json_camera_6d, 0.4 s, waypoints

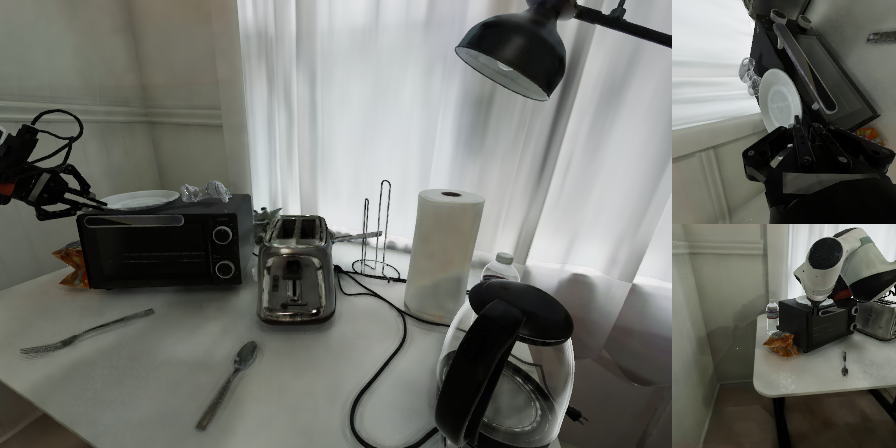R -550 -44 636, 49 33 81, -36 92 -15, 7. Camera 416, 2 -94 -34
{"arm": {"position": [-0.550, -0.044, 0.636], "rotation": [0.790, 0.219, -0.573, -0.363, 0.920, -0.148], "gripper": 0.007}}

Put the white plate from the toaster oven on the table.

{"arm": {"position": [-0.545, -0.090, 0.614], "rotation": [0.787, 0.221, -0.576, -0.368, 0.917, -0.151], "gripper": 0.000}}
